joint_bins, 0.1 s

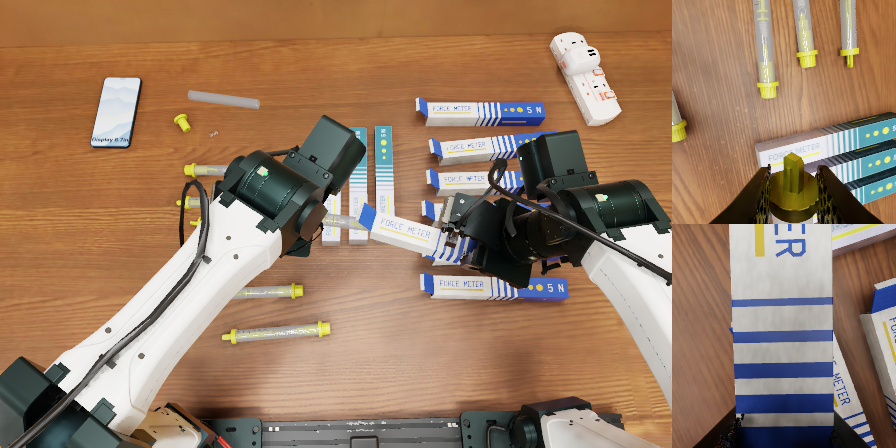R joints 8 79 61 -64 -18 -62, 249 -165 150, 11 33 -94, 94 -33 0, 32. L joints -36 94 82 -67 -20 -116, 305 100 181, 35 17 -92, 93 -15 32, 21. Camera 68 26 801, 34 0 -94, -3 -100 -1

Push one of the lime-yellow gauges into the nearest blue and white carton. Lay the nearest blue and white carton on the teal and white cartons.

128 128 128 128 128 128 78 129 130 128 133 134 137 46
